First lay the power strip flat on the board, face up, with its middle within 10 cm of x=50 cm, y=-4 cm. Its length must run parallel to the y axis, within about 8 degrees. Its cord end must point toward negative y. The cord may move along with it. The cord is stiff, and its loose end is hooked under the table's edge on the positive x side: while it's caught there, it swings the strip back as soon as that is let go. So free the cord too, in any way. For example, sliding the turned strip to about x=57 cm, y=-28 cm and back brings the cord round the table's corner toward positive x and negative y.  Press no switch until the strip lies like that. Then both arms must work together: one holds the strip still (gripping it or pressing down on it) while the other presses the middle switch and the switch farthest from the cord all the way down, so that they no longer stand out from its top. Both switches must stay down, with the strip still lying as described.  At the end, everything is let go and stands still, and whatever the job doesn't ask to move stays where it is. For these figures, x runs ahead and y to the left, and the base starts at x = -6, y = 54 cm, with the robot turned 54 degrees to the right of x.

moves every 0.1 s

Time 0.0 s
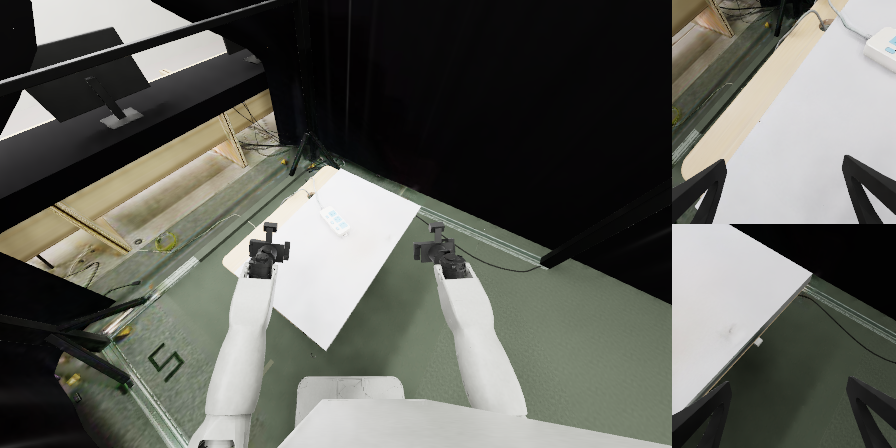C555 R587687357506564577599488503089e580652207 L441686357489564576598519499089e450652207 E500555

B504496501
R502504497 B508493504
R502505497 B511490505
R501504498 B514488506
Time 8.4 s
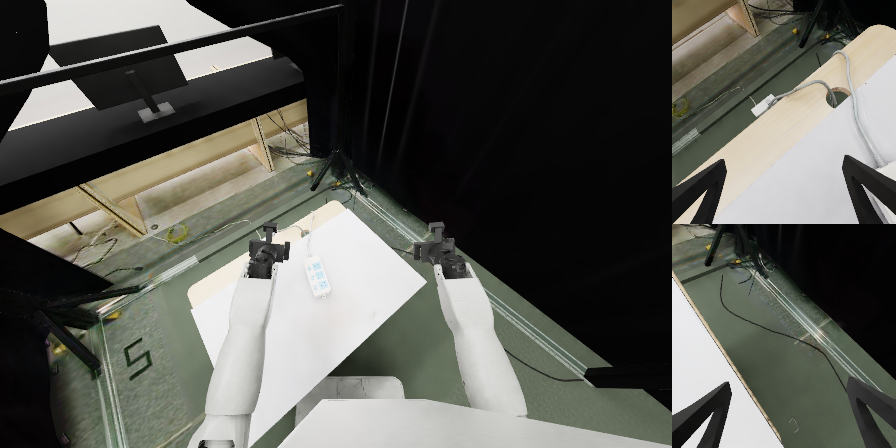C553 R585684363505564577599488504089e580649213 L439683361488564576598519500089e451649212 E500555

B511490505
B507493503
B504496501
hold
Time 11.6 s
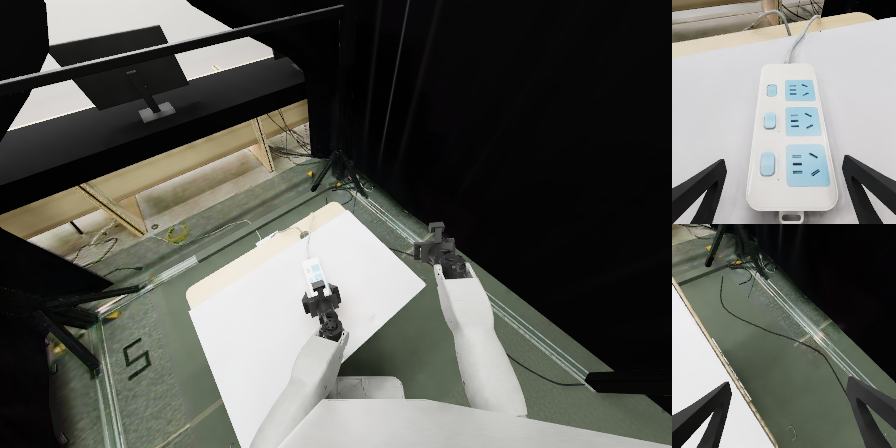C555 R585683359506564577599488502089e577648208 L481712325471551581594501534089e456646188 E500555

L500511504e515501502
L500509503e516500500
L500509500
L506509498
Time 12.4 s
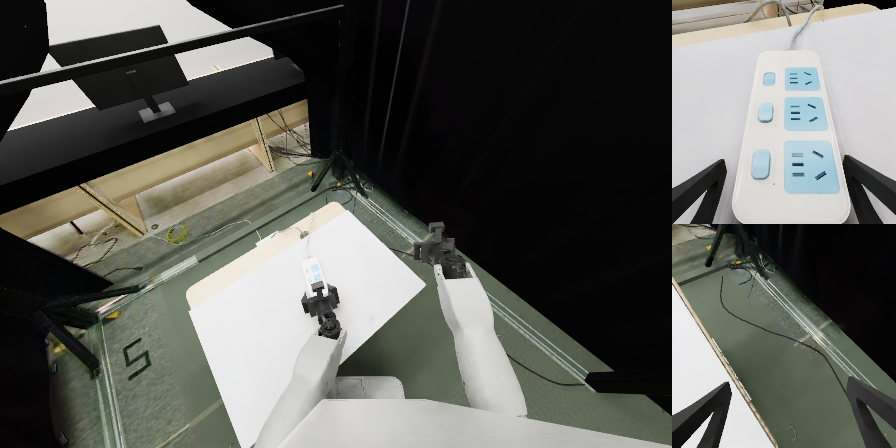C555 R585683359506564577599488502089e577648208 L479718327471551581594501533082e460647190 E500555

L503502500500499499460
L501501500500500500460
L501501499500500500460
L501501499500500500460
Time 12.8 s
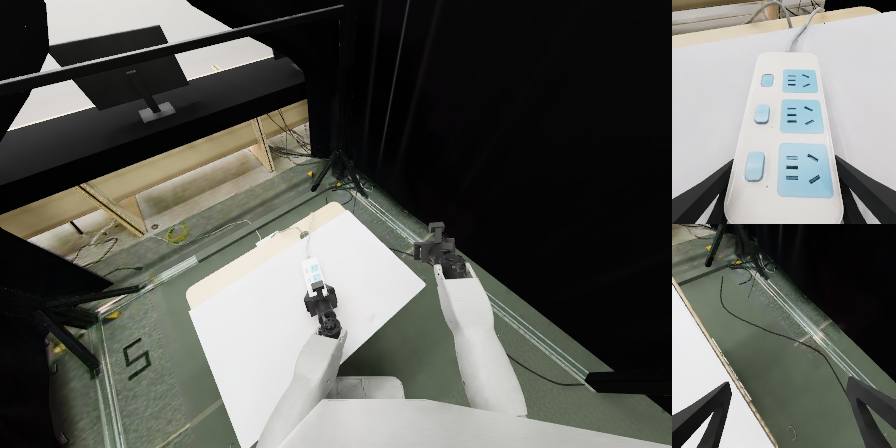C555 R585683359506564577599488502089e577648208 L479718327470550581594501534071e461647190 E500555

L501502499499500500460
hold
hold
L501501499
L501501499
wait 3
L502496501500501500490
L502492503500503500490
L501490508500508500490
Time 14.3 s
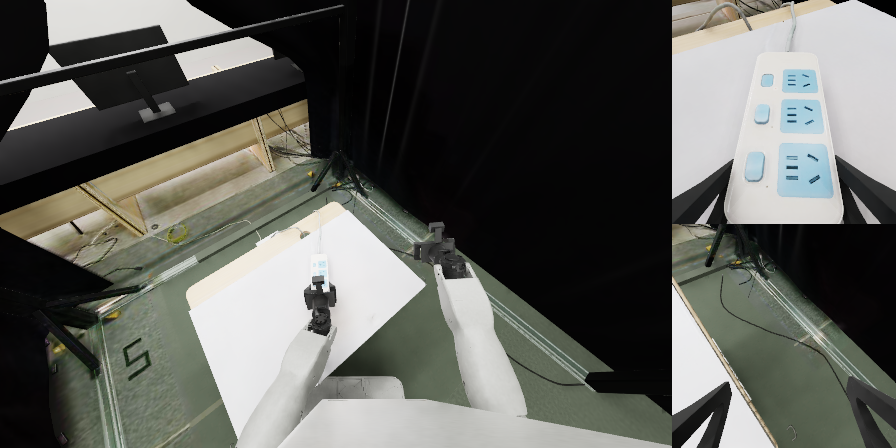C555 R585683359506564577599488502089e577648208 L482716333494553584600500507071e449646193 E500555

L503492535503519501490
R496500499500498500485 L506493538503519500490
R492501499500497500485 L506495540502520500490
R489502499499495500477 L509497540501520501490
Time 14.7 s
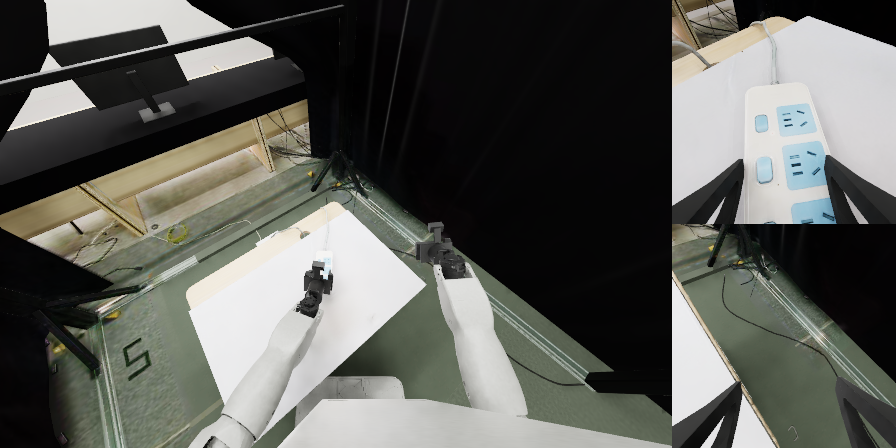C555 R583683359504564577599489504069e578648208 L485714347517550585598500480051e439646206 E500555

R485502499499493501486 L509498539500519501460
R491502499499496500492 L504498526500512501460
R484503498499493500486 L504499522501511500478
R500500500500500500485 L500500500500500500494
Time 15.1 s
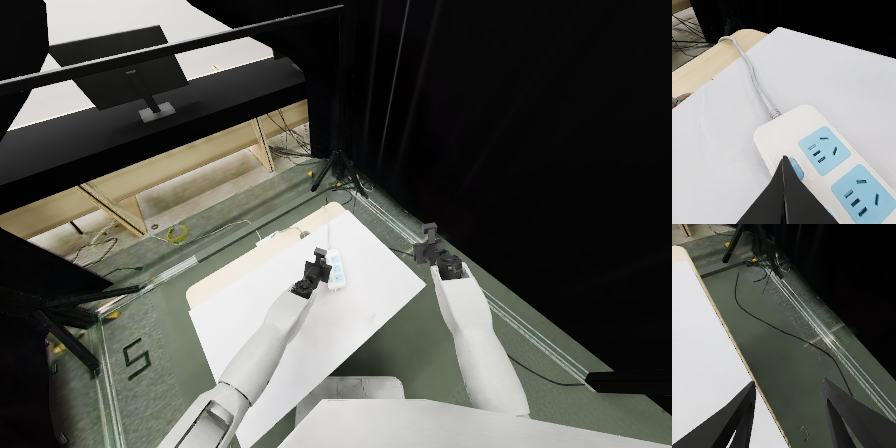C555 R577684358497565576599490513046e580648208 L488713357531550581593501464000e435645218 E500555

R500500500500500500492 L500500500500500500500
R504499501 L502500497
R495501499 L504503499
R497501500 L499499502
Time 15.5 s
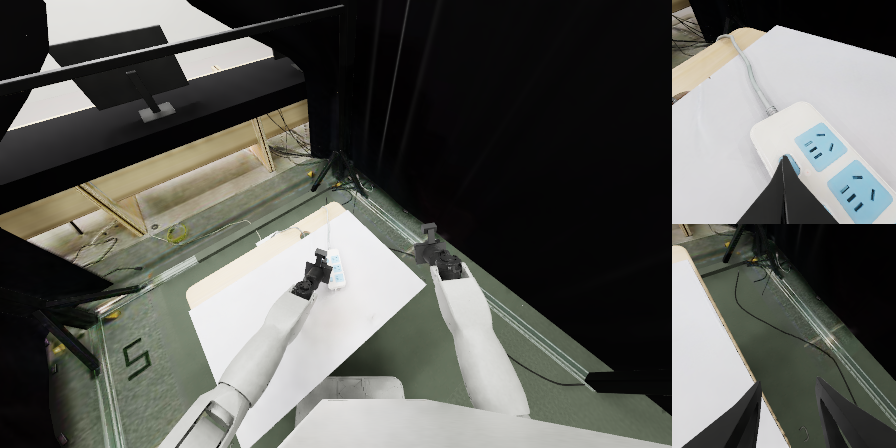C555 R578684358498564576599489512042e580648208 L488713356531550581593500464000e435645218 E500555

hold
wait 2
L499494500
L499489499
L500481496500498500540
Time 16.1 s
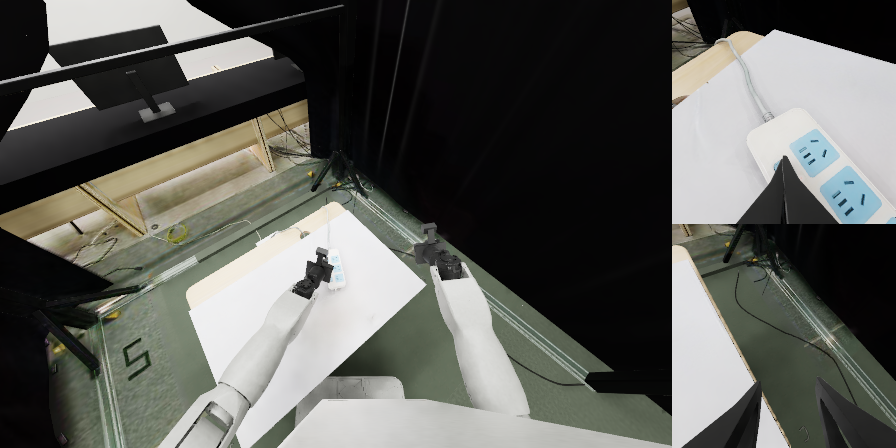C555 R578684358498564576599489512042e580648208 L490710356532550580593500464004e434645217 E500555

L499477493500496500540
L501481489500494500540
L504486487500494500540
L505491488500495499540
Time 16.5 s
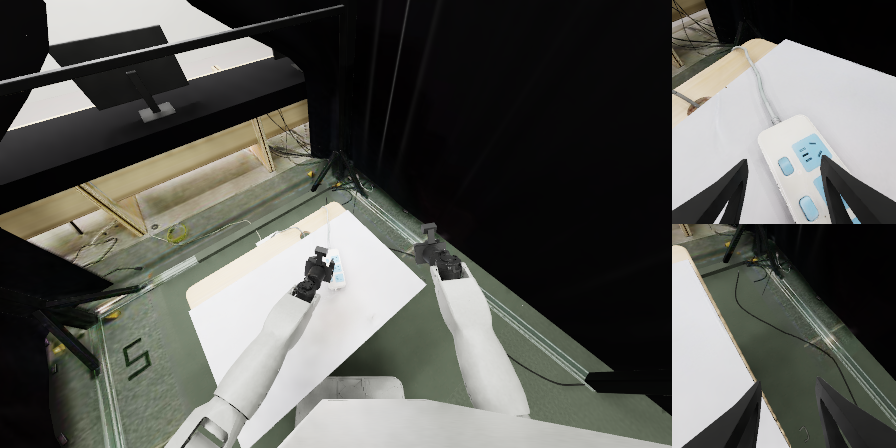C555 R578684358498564576599489512042e580648208 L488703353525551583596501471064e434645212 E500555

L505494491500496499535
L504497496500498499518
L502498499500500500506
hold
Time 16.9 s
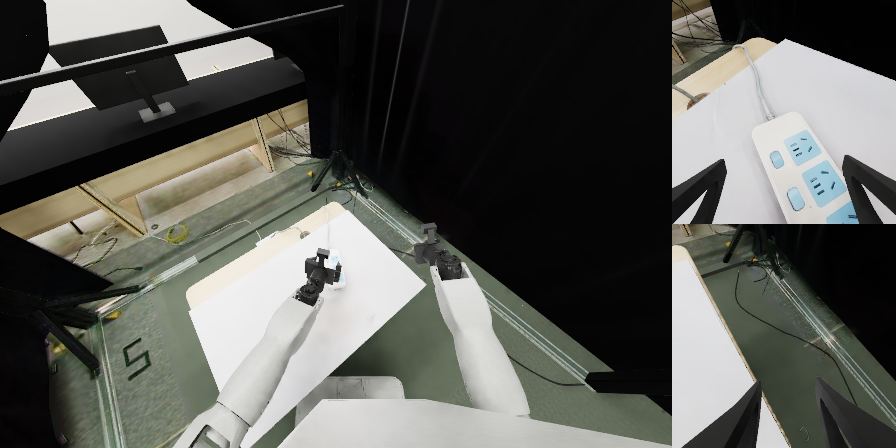C555 R578684358498564576599489512042e580648208 L490702351523551583596500473089e436646210 E500555

hold
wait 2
L501500499500498500500e503501498
L505502494500494500500e509502495
L510503488500488500500e516503490
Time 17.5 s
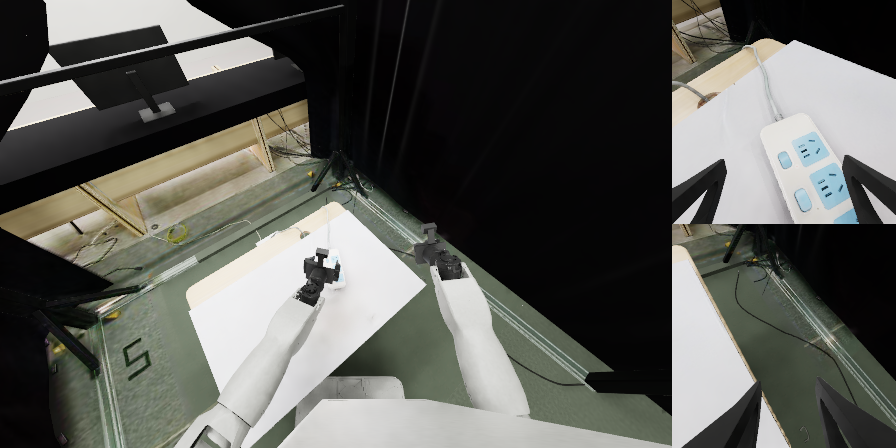C555 R578684358498564576599489512042e580648208 L488702351516551585598502480089e437646209 E500555

L518505480500484499500e524504485
L525505472499483498500e529504481
L523505469498482498500e530503480
L518503470498482498500e527502482
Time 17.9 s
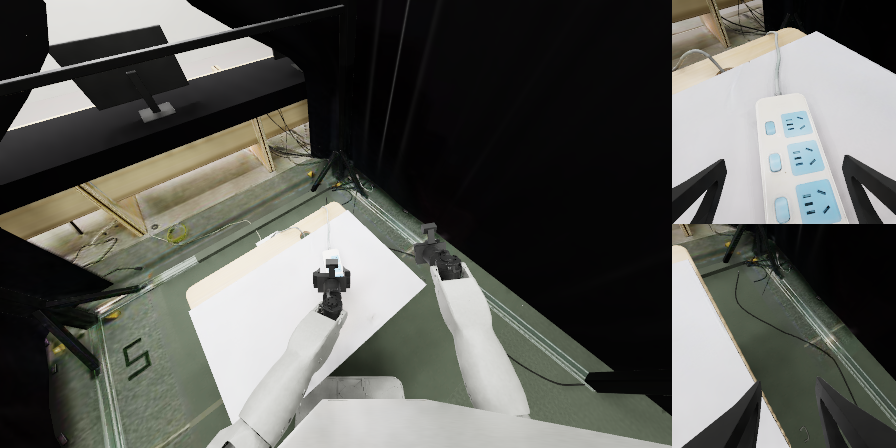C555 R578684358498564576599489512042e580648208 L495704341495552586600502505089e447647203 E500555

L514502474498486499500e522501486
L510501482499491499500e514500490
L505500492499496499500e507500496
L502500498
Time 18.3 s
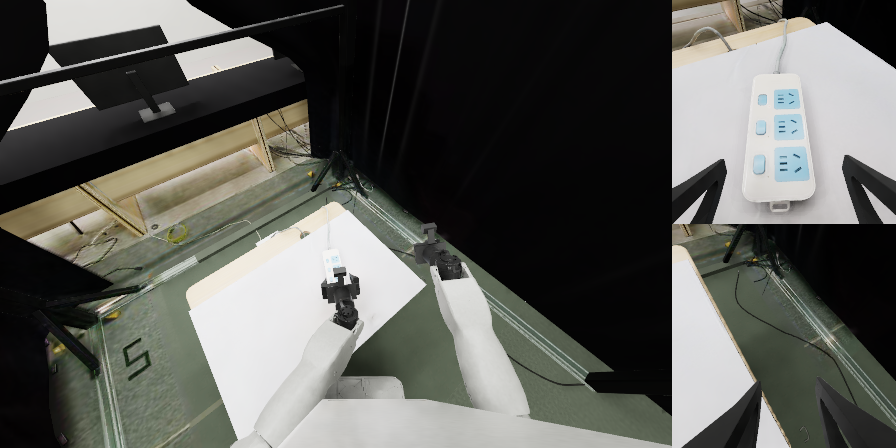C555 R578684358498564576599489512042e580648208 L500705334487554583599500516089e453648199 E500555

hold
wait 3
L498504502501499500500
L497509503
L496516504502498500500
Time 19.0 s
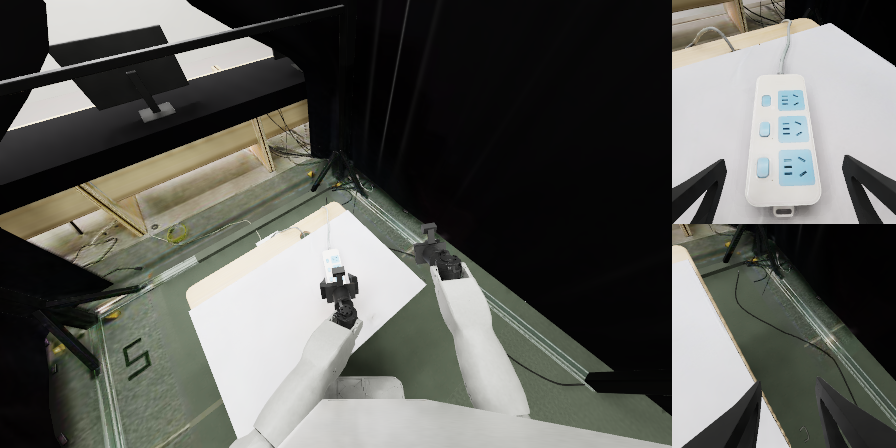C555 R578684358498564576599489512042e580648208 L498706335485552584598500517089e453648200 E500555

L495520504502498501500e515501501
L498521503e517501501
L504518501
L507515499
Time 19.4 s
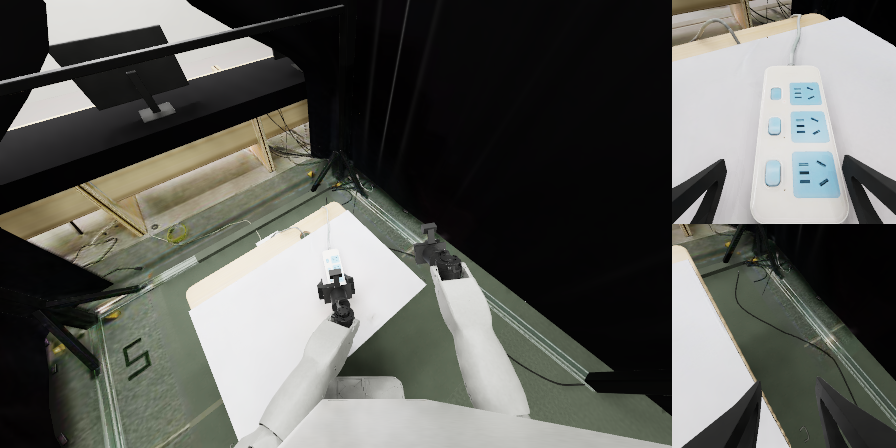C555 R578684358498564576599489512042e580648208 L496713336483551584598501519089e457648201 E500555

L503509500
L501506502
L501506502
L502509501e509500501
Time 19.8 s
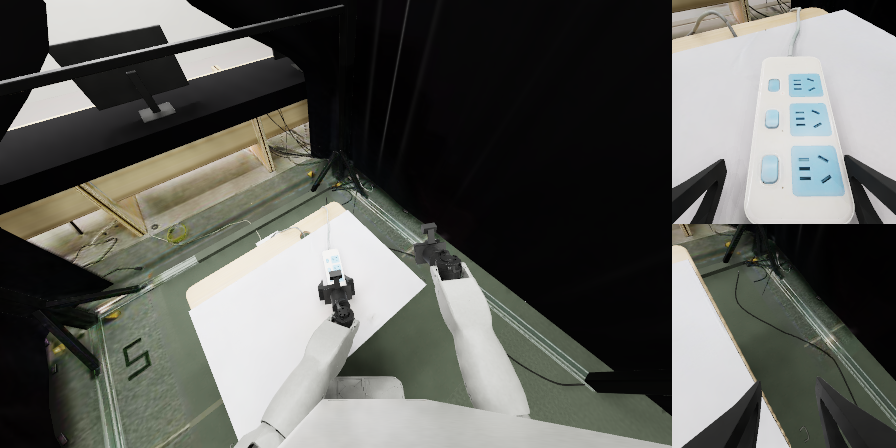C555 R578684358498564576599489512042e580648208 L496716337483551584598501519089e458648202 E500555

L502509500e510500500
L503506499
L503505499
L502506500
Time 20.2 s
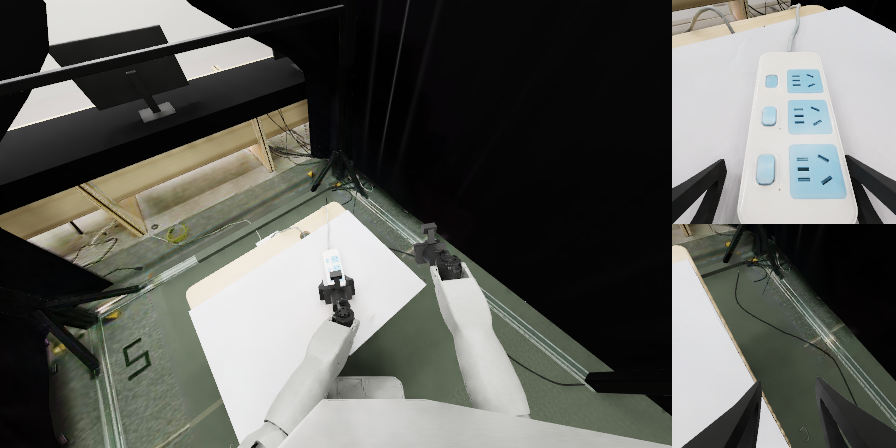C555 R578684358498564576599489512042e580648208 L496718337483551584598501519089e460648202 E500555

L502506500500500500460
L502503500500500500460
L502500500500500500460
L502500500500500500460
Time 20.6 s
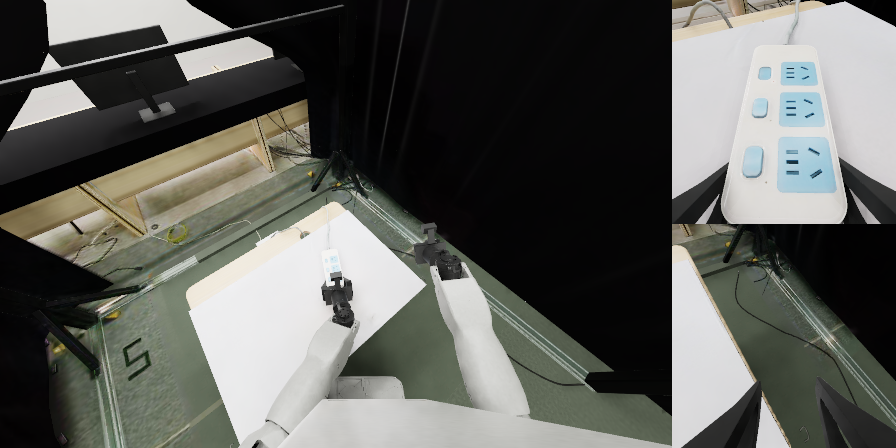C555 R578684358498564576599489512042e580648208 L496719337483551584598501519071e460648202 E500555

L502500500500500500460
L502500500501500500460
hold
hold
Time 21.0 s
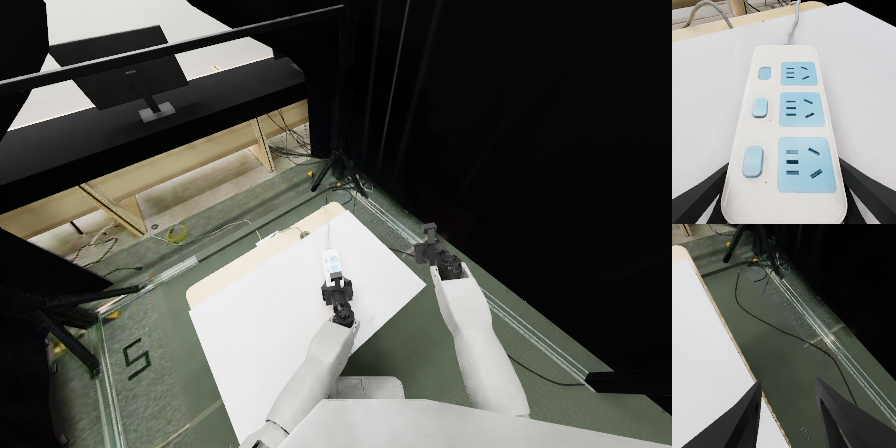C555 R578684358498564576599489512042e580648208 L496719337483551584598500519071e460648202 E500555

hold
hold
L501496502500502500490
L500491504500503500490
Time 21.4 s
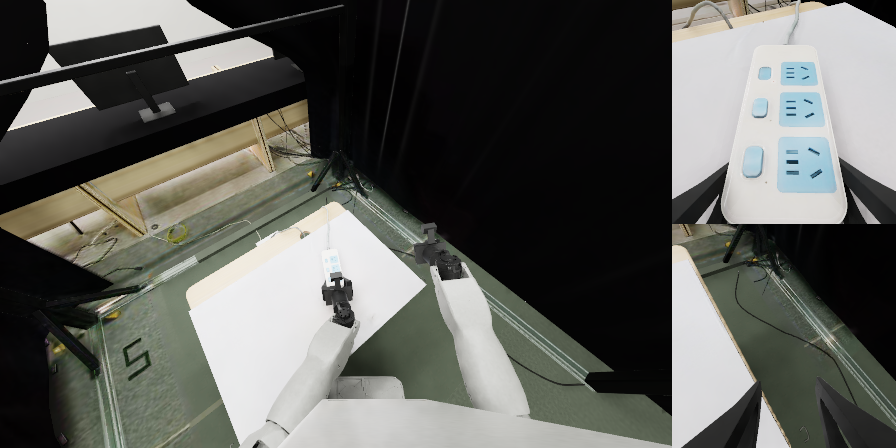C555 R578684358498564576599489512042e580648208 L497719337484552584598501519071e459648202 E500555

L498489508500509500490
L497487513501514499490
L492490519501517500490
L491492523502518501490
